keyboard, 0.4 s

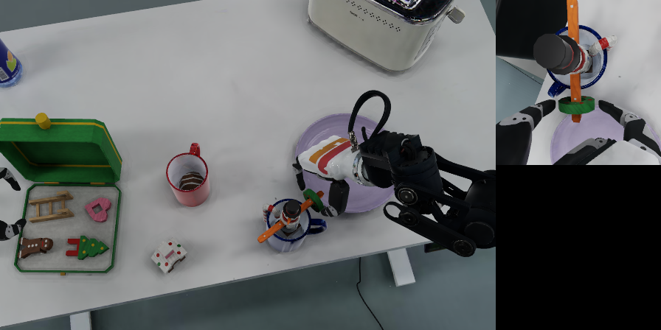R 108 844 279, -15 94 -32, -57 18 80, 50, tips -7 96 205, -9 168 211, -16 119 145, -37 124 145, -55 128 144. L -386 845 266, 37 93 6, -16 0 99, 54, tips -16 108 186, -13 188 188, 1 134 131, 21 141 129, 39 150 128. Camera 948, 0 93 37, 100 0 0

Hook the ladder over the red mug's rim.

R> d3 r31 w2 k1 e1 j1 z11 thumb 0 -2 0 index 0 2 0 L> z7
